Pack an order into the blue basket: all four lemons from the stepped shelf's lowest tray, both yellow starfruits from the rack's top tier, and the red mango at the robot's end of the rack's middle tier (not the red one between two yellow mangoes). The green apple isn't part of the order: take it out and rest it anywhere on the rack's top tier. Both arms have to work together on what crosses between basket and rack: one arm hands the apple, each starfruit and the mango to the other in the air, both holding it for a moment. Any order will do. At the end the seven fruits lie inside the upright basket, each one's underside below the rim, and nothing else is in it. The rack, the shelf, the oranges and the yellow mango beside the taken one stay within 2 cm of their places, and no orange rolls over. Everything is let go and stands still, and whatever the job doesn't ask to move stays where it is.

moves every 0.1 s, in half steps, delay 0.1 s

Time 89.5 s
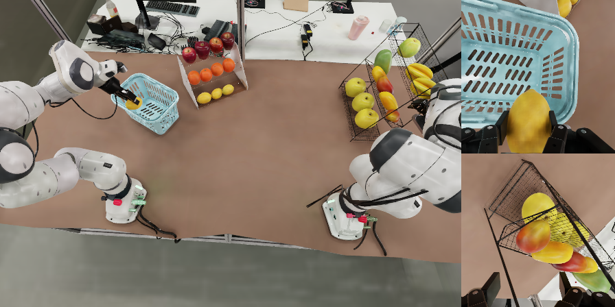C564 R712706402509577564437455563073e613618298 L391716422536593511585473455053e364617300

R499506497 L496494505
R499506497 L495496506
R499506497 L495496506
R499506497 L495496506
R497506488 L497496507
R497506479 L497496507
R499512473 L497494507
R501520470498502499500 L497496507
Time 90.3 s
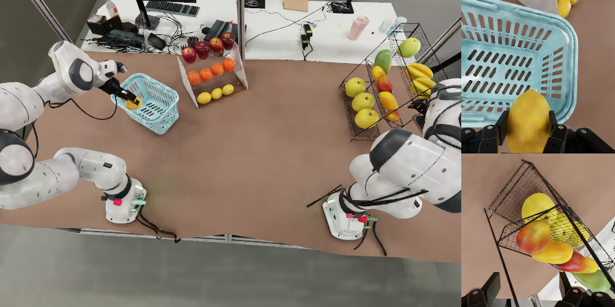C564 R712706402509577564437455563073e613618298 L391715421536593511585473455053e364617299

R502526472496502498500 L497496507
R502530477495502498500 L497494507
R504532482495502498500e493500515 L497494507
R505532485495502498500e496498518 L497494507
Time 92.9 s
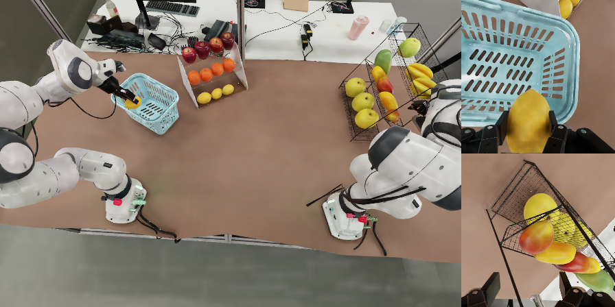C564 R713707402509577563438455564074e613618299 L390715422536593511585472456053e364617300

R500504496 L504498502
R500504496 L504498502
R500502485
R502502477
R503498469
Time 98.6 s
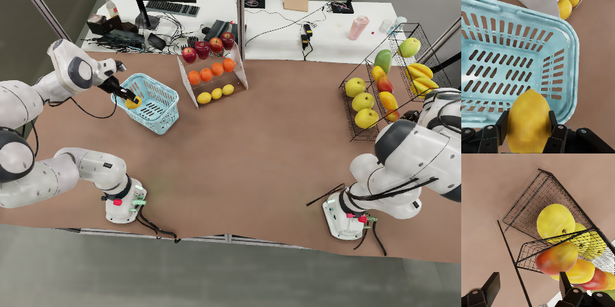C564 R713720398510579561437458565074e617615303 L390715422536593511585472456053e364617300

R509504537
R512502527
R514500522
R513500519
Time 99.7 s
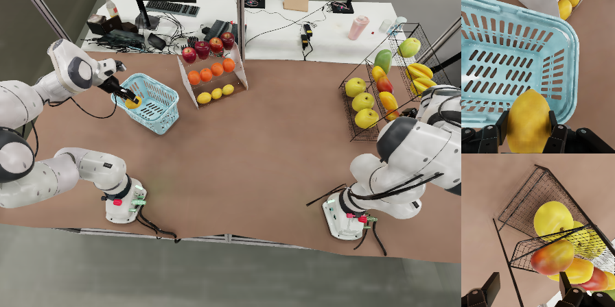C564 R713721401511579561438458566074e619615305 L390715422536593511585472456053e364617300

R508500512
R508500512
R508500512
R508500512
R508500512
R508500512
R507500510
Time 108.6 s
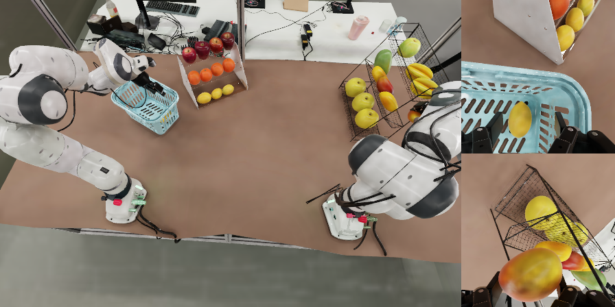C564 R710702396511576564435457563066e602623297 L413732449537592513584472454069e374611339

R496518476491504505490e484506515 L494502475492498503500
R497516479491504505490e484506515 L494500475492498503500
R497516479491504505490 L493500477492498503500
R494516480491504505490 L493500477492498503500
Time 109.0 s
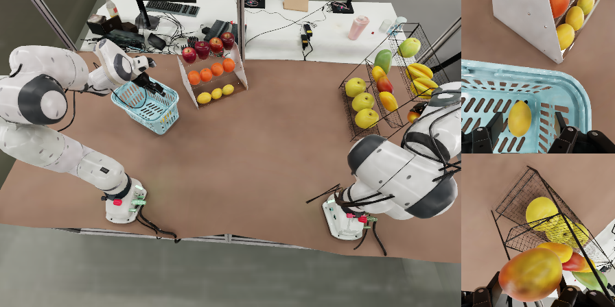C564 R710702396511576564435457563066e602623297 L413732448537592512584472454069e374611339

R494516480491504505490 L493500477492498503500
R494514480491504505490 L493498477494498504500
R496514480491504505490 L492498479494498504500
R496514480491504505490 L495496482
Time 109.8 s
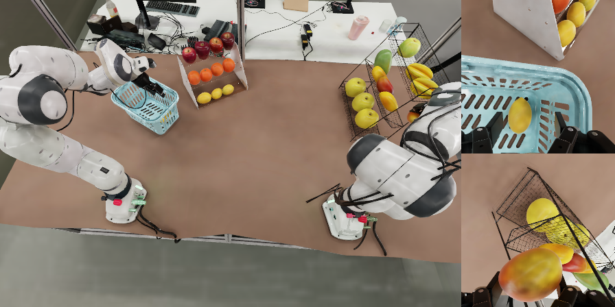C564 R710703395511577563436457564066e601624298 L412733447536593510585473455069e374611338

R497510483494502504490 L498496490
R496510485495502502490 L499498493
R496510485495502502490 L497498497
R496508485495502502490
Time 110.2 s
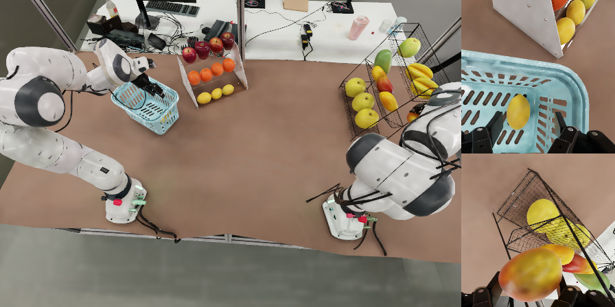C564 R710703395511577563436457564066e601624298 L412732445536593510585472455069e374611337

R496508485495502502490
R496508485495502502490
R496510485495502502490 L498502504
R496510485495502502490
R497508488495502502490
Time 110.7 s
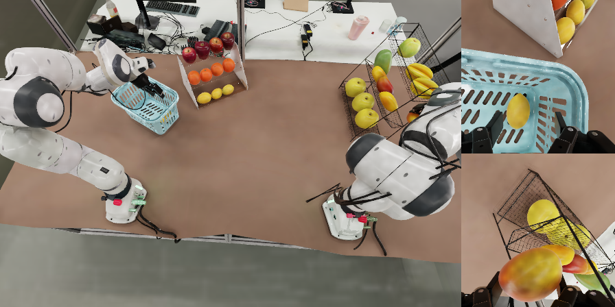C564 R710704395510577562436457564066e601624298 L412732445536593510585472455069e373611337

R496506489495502502490
R498506490
R498506490
R498506490
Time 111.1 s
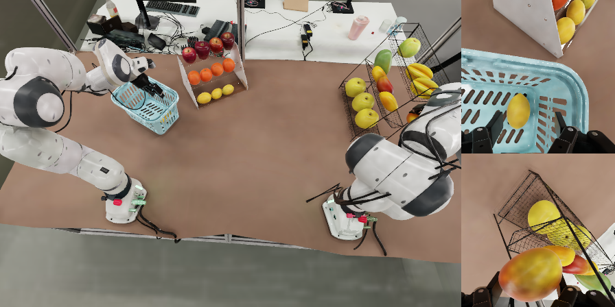C564 R709704394510578562436457564066e601624298 L412732445536593510585472455069e373611337

R498506490
R498506490
R499504493
R498502495
hold
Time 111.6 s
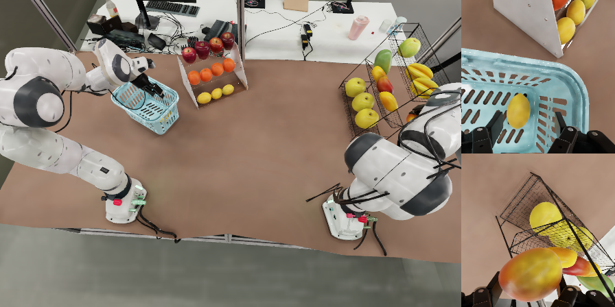C564 R709704393510579561437458565066e600624298 L412732445536593510585472455069e373611337

hold
hold
hold
hold
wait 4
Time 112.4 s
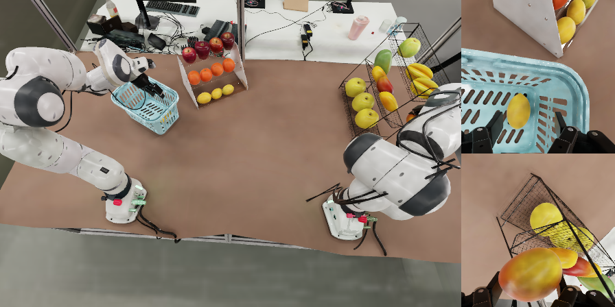C564 R709704393510579560437458566066e600624298 L412732445536593510585472455069e373611337

hold
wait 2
R487494494501488503490 L524480500498504499500
R475488488499476506490 L546462501496506498500
R480484491502478505490 L543464502496506498500
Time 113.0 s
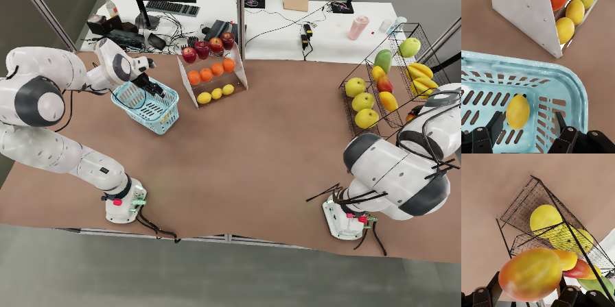C564 R708705393508580560436458565066e599624298 L413731446536593509584472454069e374611337

R480476491505472504490 L557460500497508503500
R475472493506468507490 L566460495496510505500
R472472494506464507490 L573460494497512507500
R467470496506462507490 L582462493498514510500
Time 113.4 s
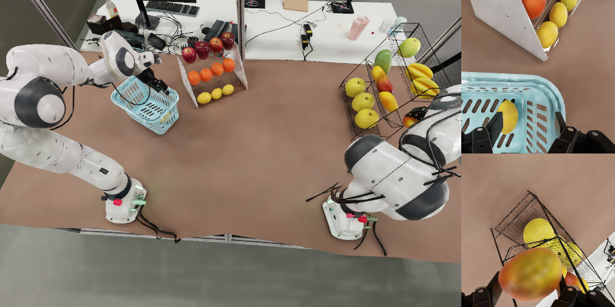C564 R702703390497580560431455557066e599625296 L422725446536593506581472449069e375611337

R461472500505460509490 L585464492499518513500
R462474502505460509490 L582470493500518513500
R457476507507460510490 L584472494502518514500
R453476512508458510490 L585474492506520516500
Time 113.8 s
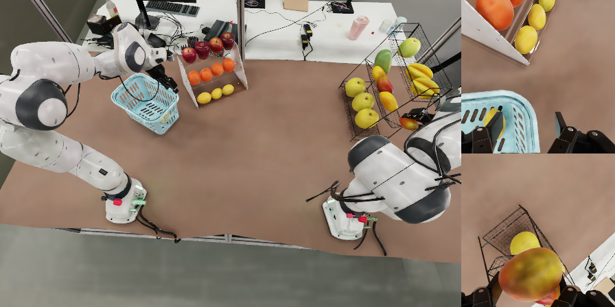C564 R695700388483579559424452544066e601625295 L434719444532595502576476439069e377611338

R454478514508460512490 L580476493506518516500
R448478518508458512490e553472500 L584476490509520515500
R445480519508456512490e555472501 L586474491510520516500
R449480521508458512490 L577478491510518516500
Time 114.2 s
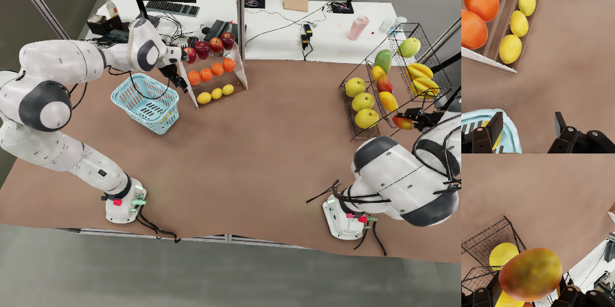C564 R686698387468577556421446529066e603623294 L447715443525597503569485429069e380611339

R444480523508458512490 L579476490512520517500
R436480526509456513490 L584476490513520515500
R440482525508460512490 L575478490513518515500
R434482529509460513490 L577476489514518513500
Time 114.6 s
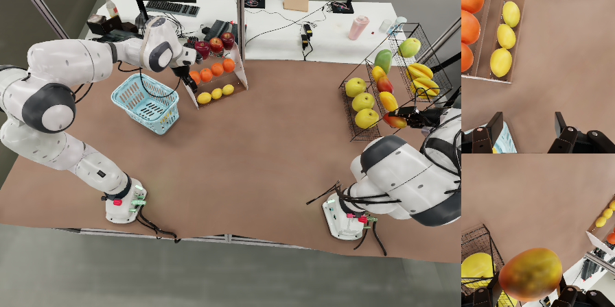C564 R676696389454574550420441513066e607621293 L459712441518598508559495420069e383611340

R427482535511458514490 L580476488516518514500
R429480536511462514490 L573478489516516514500
R425480543513462515490 L576478488517516512500
R420478549514462517490 L576478488517516512500
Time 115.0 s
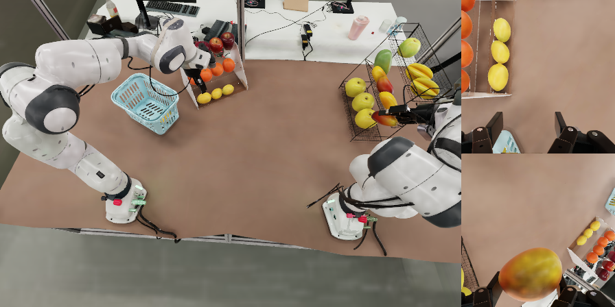C564 R664696390442570541423437499066e611620292 L470708439513598514549506413069e386612341

R417478552514462517490 L576476488517516510500
R413480557514464517490 L576476486519514511500
R412482559517464516490 L575476486520514509500
R411482561517464516490 L575476486520514509500
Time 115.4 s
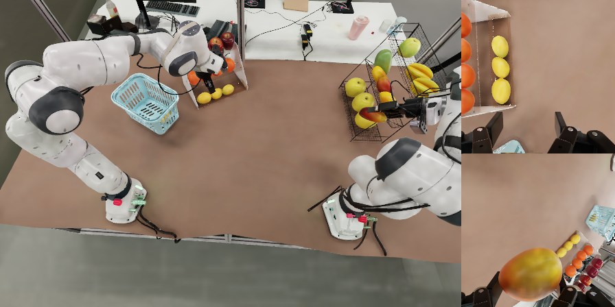C564 R651694394431565532428432484066e616618292 L481705437509597523539518410069e389612342

R433484551513472515490 L558482489515510507500
R435484552513474515490 L558482489515510505500
R429482555515474516490 L560480490517510506500
R418482559517470516490 L568478487520512505500
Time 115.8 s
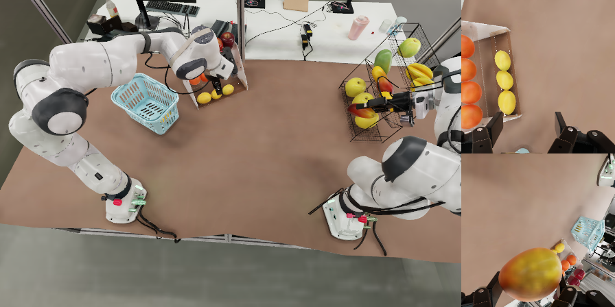C564 R640693398424561524435429472066e620616293 L490702435507595531530527409069e392613343

R432484553514476513490 L559482487514508502500
R429486554514476513490 L562482484514510502500
R426486556516474514490 L563480487518510504500
R416486563515472516490 L571476484521512503500
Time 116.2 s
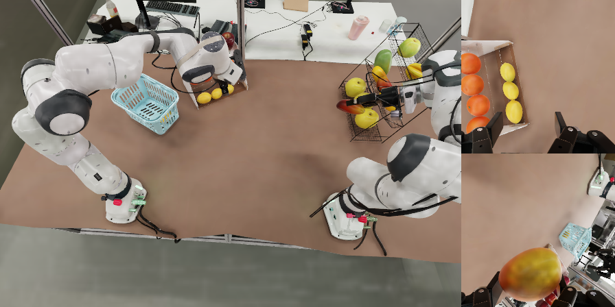C564 R629693403419557517442428462066e623615296 L498699433507592539523536410069e394613344

R430488556513476515490 L559482485517510501500
R430488558513476515490 L561482482517510501500
R425490563516476514490 L562480484517510501500
R415490567518474515490 L572476482520512500500
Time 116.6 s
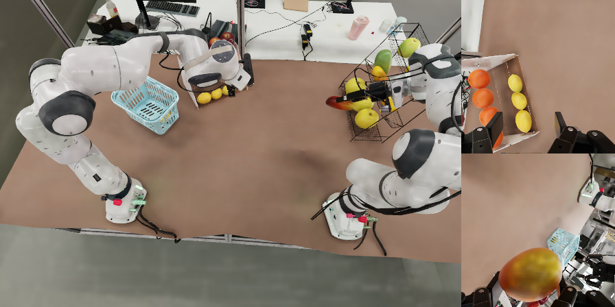C564 R618692407416553509450427453066e627613301 L506696431508588547515545412069e397614344

R431492561514480513490 L560482483516510499500
R430494563515480511490 L561482482516510499500
R425496567517480512490 L563480482519512498500
R414496573518478513490 L571476480521512498500
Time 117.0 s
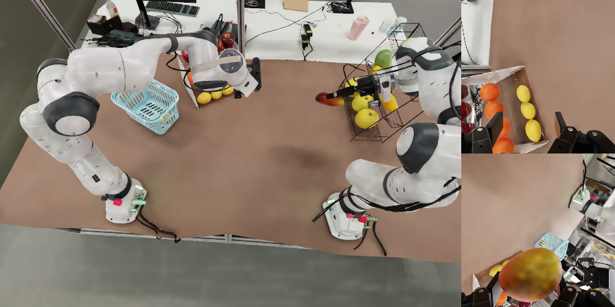C564 R607691411413549501459428445066e630612306 L514693429510583554508554416069e400615345

R428498566515482511490 L562482480517510497500
R425500567516482509490 L565482479517510497500
R423498568517480510490 L566480480520512496500
R412498572519478511490 L574476479521514497500
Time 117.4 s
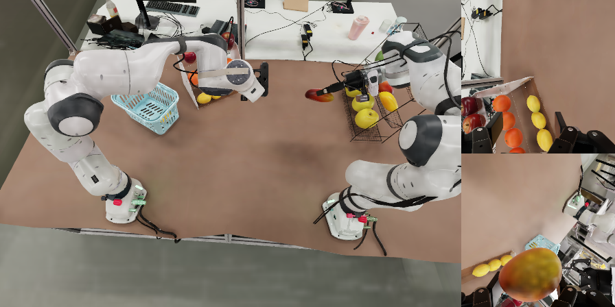C564 R597691416412547493467430437066e633611313 L522690427514577562502562422069e403616346

R424498565517482510490 L563482478515510496500
R419500566517482512490 L565482477516512494500
R417502567519480511490 L567480478516512494500
R407502570521476512490 L575476475520514494500
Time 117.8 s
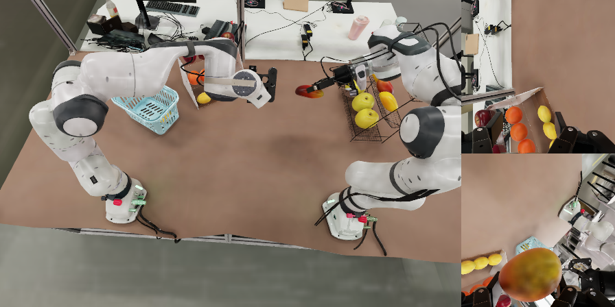C564 R586690420412546486476433430066e636611320 L531686425518571568496570429069e406617346

R421502563517482510490 L564482476514512493500
R417504561517480510490 L567482473515512491500
R418506559520478509490 L566482475517514492500
R418508559520478509490 L566480475517514492500
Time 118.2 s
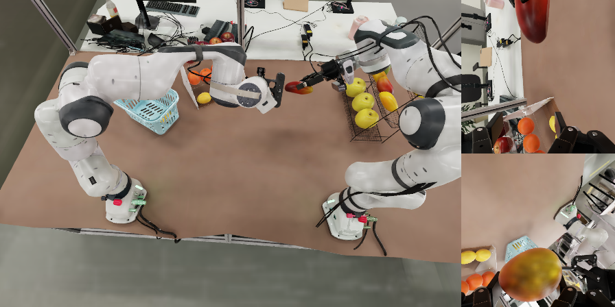C564 R575690425413545480486438423066e638613328 L539683423523563574492577437069e409619347

R422510555519478506490 L564484474515514491500
R446512546514484504490 L549490479508510493500
R455514541512486503490 L542498490503508493500
R460514539512488503490 L535504501501506492500
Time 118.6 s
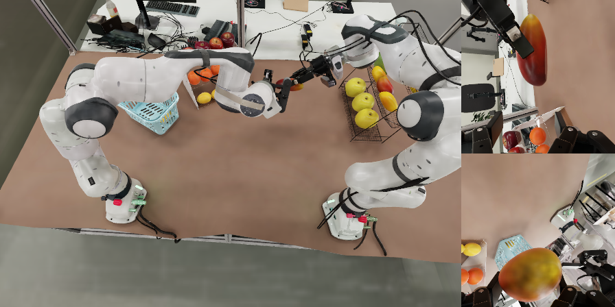C564 R566690429414544474495442419066e640614336 L545681421528557577490582444069e412620347

R459514536512490503490 L535508505501506492500
R458514534512490503490 L533510504501506494500
R461514533512492503490 L531510505499504493500
R464512532512492503490 L529508504499504493500
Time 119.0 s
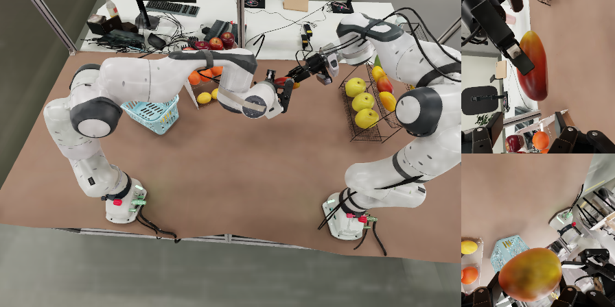C564 R562690430415545471499445417066e640616340 L548682422529555578489583445069e414622348

R464512530510492502490 L528504502499504493500
R464514530510492502490 L528504502499506493500
R467514529510494502490 L527504499499506493500
R472514527508496501490 L521502497499504493500
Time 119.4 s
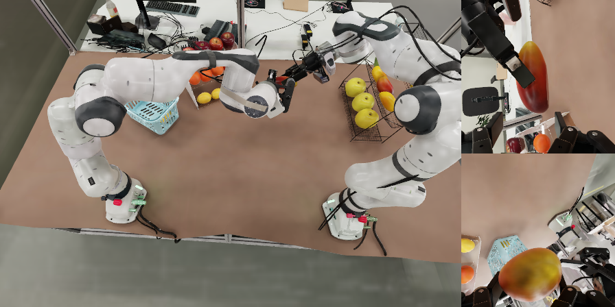C564 R560690431416545469502447415065e640616342 L550683424530555578489584446069e416623350

R478514525507498503490 L518502495499504493500
R482512525505498502490 L517500492499504493500
R482512525505498502490 L515500491497504492500
R483512523505498502490 L515500491497504492500
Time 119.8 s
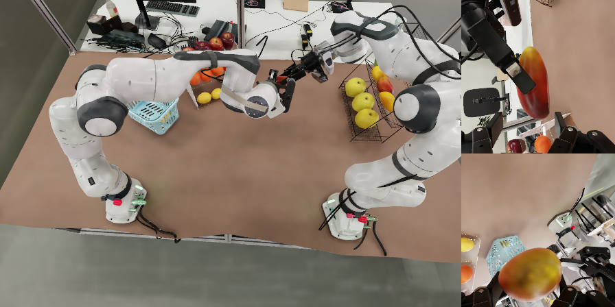C564 R559690432417546469503448415065e641617343 L551683424530554579488584447069e416623350

R483512523505500502490 L513500491497502492500
R482512520 L513500491496502494500
R482512520 L513500491498502495500
R482512520 L513500491498504495500
R482512520 L513500491498504495500
R482512520 L513500491498504495500
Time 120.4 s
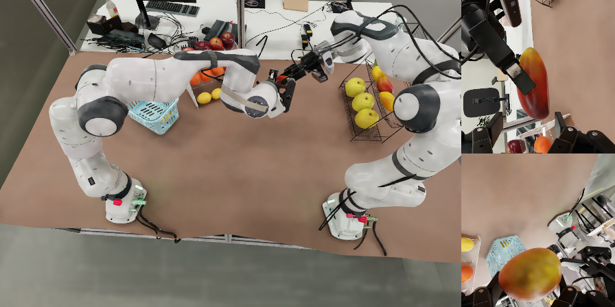C564 R559690432417546469503448415065e641617344 L551683424530554579489584447069e416623350

R484510517 L513500491498504495500
R490506513 L513500491498504495500
R496502509 L510500493498502495500
R501500507 L507500494
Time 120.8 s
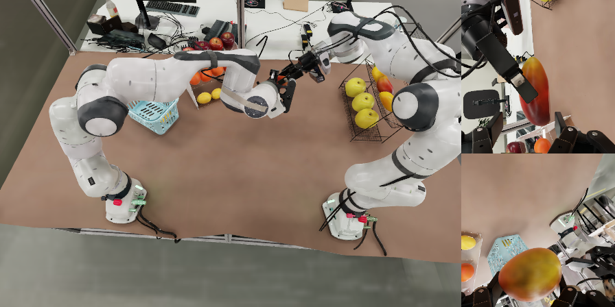C564 R556692434417546469504449414065e641618346 L552683424532554578489584447069e416624350

R501498507 L503502497
R500498504
hold
hold
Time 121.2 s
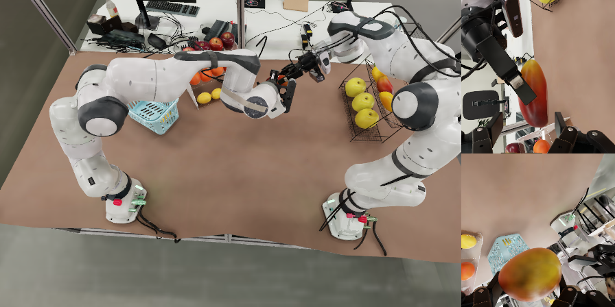C564 R556692434416546470504450414065e641618346 L552683424532554578490584446069e416624350

hold
hold
hold
hold
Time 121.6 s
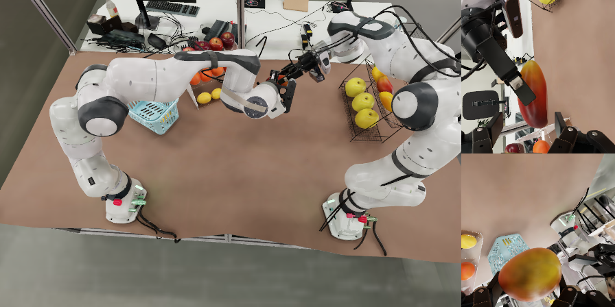C564 R556692434416546470504450414065e641618346 L553683424533554578490584446069e417624350

L510512518502498495507
L520524538505498489507
L527534552505498489505
L528538554503498493500
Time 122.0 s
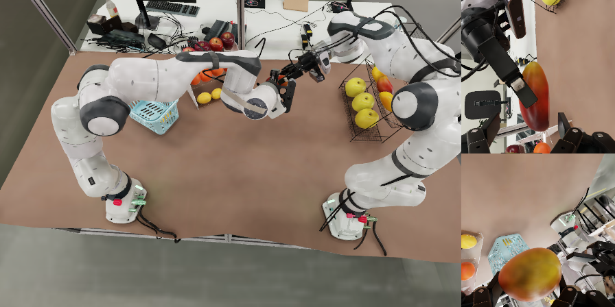C564 R556692435416546470504450414065e641618346 L554684426534551579493585448076e418625351

L527532552
L521518536
L518510528
L515506525
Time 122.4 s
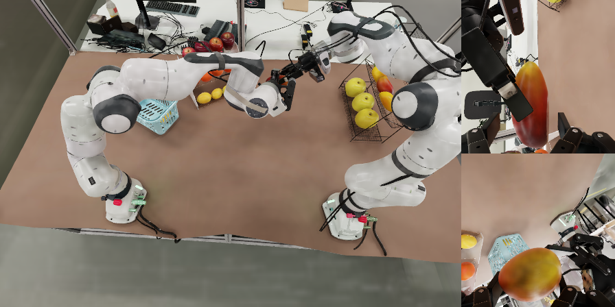C564 R556692435416546470504450414065e641618346 L557690433534550579495585448076e422629355

L513504524
L512504521
L511506520
L511506520
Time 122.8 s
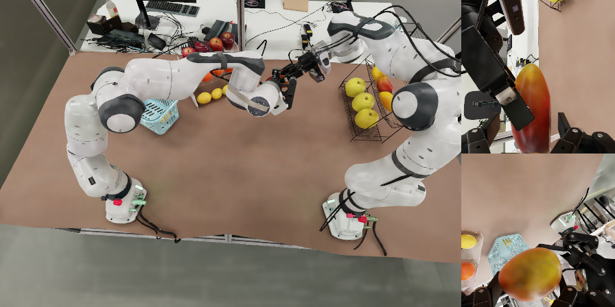C564 R556692435416546470504450414065e641618346 L558691435534550580496585448076e423631357

L511506520
L509506519
L507504514
L504500511
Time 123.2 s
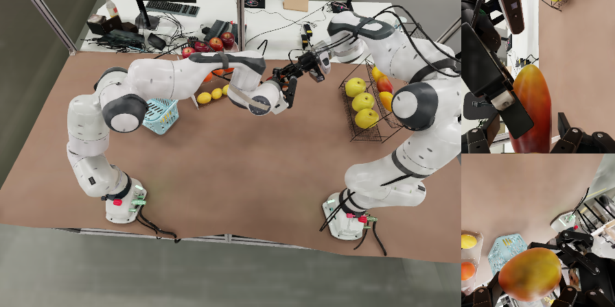C564 R556692435416546470504450414065e641618346 L559693437534550580496585448076e425632358

L504498506
L502496505
L502496505
L502496505
L500496504
L500496504
L500496504
L500496504
L500496504
L501498503
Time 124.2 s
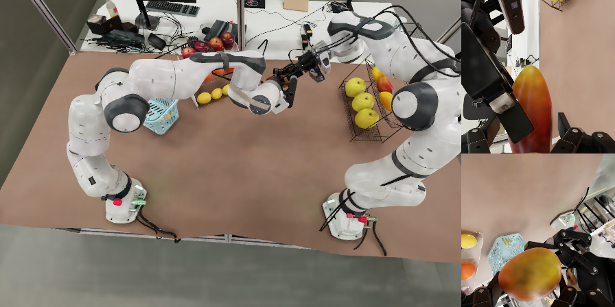C564 R556692435416546470504450414065e641618346 L560693438535550580497585448076e425633358

hold
hold
hold
hold
L501498498502500501460
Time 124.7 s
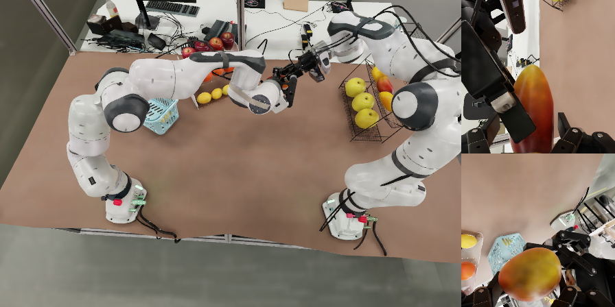C564 R556692435416546470504450414065e641618346 L560693438535549580497586448076e425633358

L500498500500500500460
L500500500500500500460
L499500502500500500460
R501502494 L499496502500500500460
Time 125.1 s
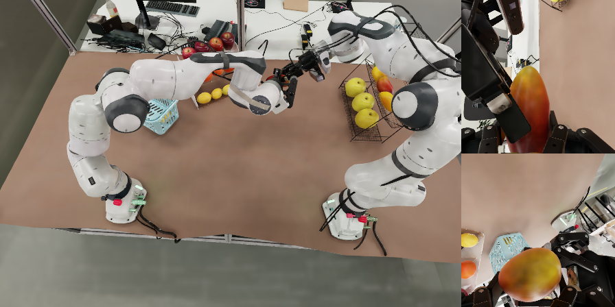C564 R557692435416546470503450413065e641618346 L560693438535549580496586449051e425633358

R499502493 L498496504500500500460
R499502493 L498496504500500500460
R499502493 L498496504500500500460
R499502493 L498496504
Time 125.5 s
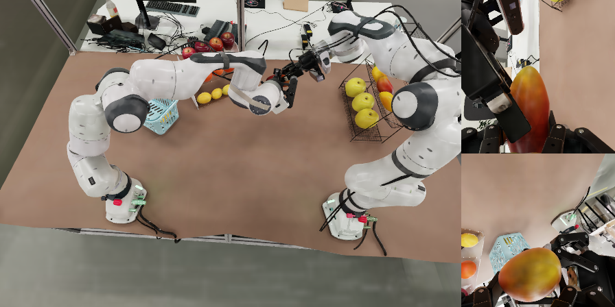C564 R557692435416546470503450413065e641618346 L560693438535549580496586449050e425633358

R499502493 L498496504
R499502493 L498496504
R499502493 L498496504
R499502493 L498496504
R499502493 L499496502
R499502493 L499496502
R499502493 L499496502
R499502493 L499496502
R499502493 L499496502
R499502493 L499496502
R499502493 L499496502
R499502493 L499496502
R499502493 L499496502
R499502493 L499498502
R499502493 L498496504
R499502493 L498496504
R499502493498498499517 L498496504
R499502493498498499517 L498496504
R499502493498498499517 L498496504
R502500496500498500511
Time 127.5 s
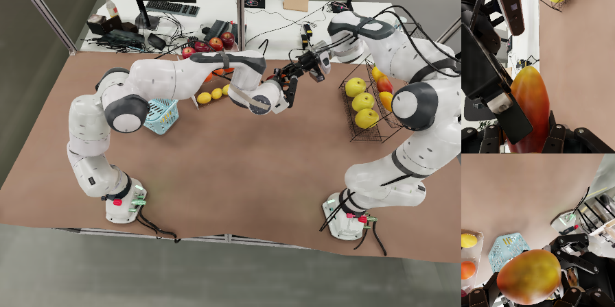C564 R556692434416545469504449414076e641618346 L560692438535549580496586449050e425633358

R506498507 L495508496
R508496510 L496510494
R508496510 L496510494
R508496510 L496510494
R508496510 L496510494
R508496510 L496510494
R508496510 L496510494
R508496510 L496510494
R531484519 L496510494
R554470527 L496510494
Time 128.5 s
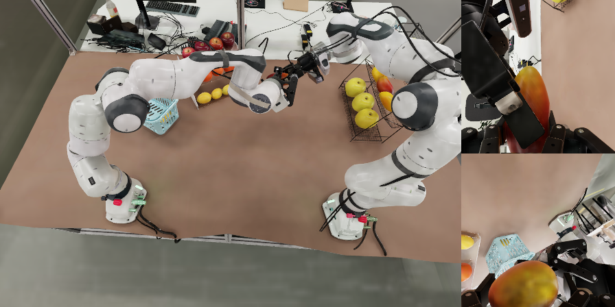C564 R556692433416545469505449414082e641618346 L560692439535549580496586449050e425633358

R574460531502500496500 L479496473497498501490
R586456533501500494500 L466478454496498500490
R565464525501500494500 L464472453
R558474518498498486500 L436476467488494501490
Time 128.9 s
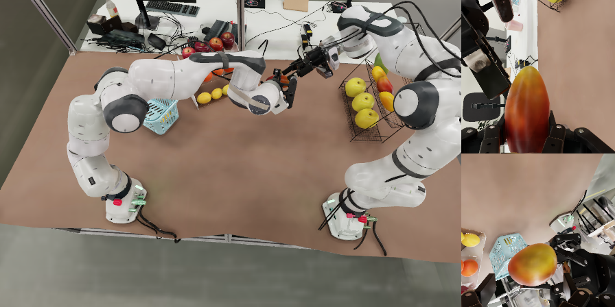C564 R566688437417546469505451413082e643618346 L559693436535550579495585448050e424632358

R554482511497494479500 L410488485480490504490
R559484511495494472500 L389500498473488505490
R543486513495496478500 L409500502480492506490
R546486514495496478500 L410500501480496506490
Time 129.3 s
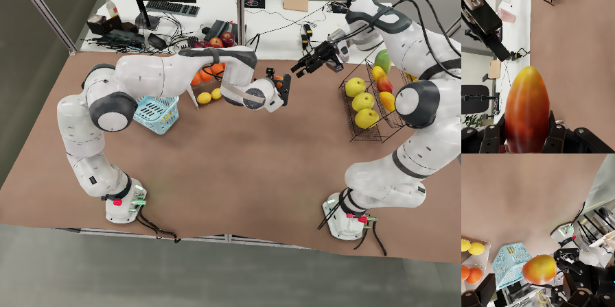C564 R575685438422554467503451413082e644618346 L550692435531558575497580439050e418626355

R552490515496496476500 L409504496478496505490
R561490517495496472500 L403510495476496504490
R546490519497498479500 L421504495483498503490
R546490521495498478500 L420502497483498503490
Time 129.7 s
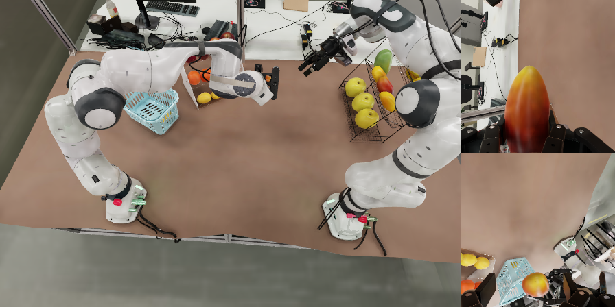C564 R583684439431563465499450413082e644618347 L537694437526568569498572430050e411622354

R550492521496496476500 L417506495480498504490
R558492522495496473500 L407508497479496503490
R543492522496498480500 L424502498484498501490
R543492522497498479500 L421502499486498502490
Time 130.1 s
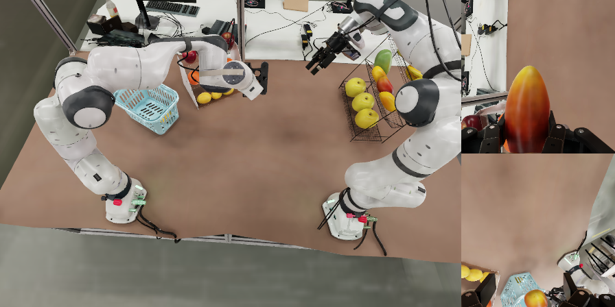C564 R592683439440571463495451413082e645619348 L525696439522575562499564423050e405619352

R547492522496498476500 L419504498483498503490
R554492520495498472500 L410506499481498502490
R538492522497500479500 L428502498487500500490
R540492523497500479500 L425502501488500501490
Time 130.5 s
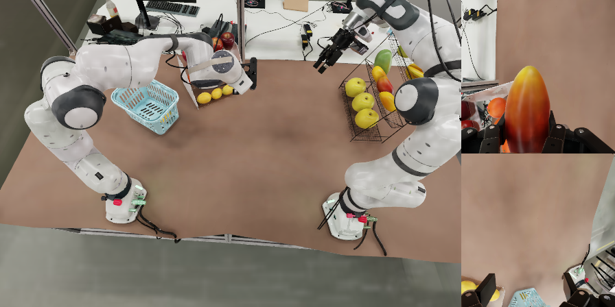C564 R600682440449577461491451413082e646620349 L514698441519581555500556417050e400616350

R543492522497498477500 L420504501488498503490
R551492523497498472500 L411506503486498502490
R536492523497498479500 L428502503490498502490
R536492523497500479500 L424500503491498500490
